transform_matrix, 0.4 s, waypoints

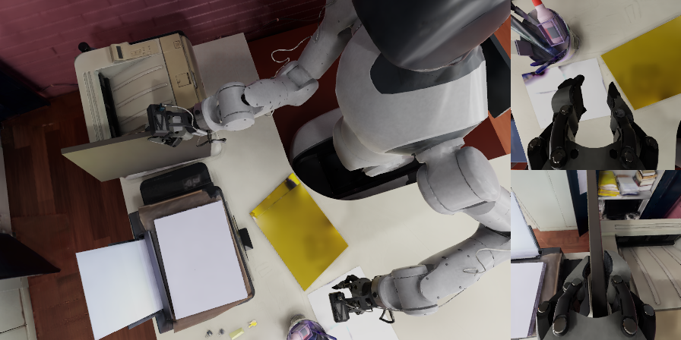R 600 -138 385, 93 -14 -33, -14 -99 4, 17. L 266 434 202, 55 -1 -84, -17 -98 -9, 30. Camera 439 215 1193, -8 -21 -98, -94 35 0
right matrix: 0.329 -0.139 0.934 0.600 -0.012 -0.990 -0.143 -0.138 0.944 0.036 -0.327 0.385; gripper: 0.017
left matrix: 0.821 -0.167 0.546 0.266 -0.191 -0.981 -0.013 0.434 0.538 -0.094 -0.838 0.202; gripper: 0.030

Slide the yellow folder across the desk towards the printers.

right matrix: 0.352 -0.136 0.926 0.604 -0.013 -0.990 -0.140 -0.139 0.936 0.037 -0.350 0.370; gripper: 0.000
left matrix: 0.859 -0.136 0.494 0.269 -0.176 -0.984 0.034 0.431 0.482 -0.116 -0.869 0.175; gripper: 0.016
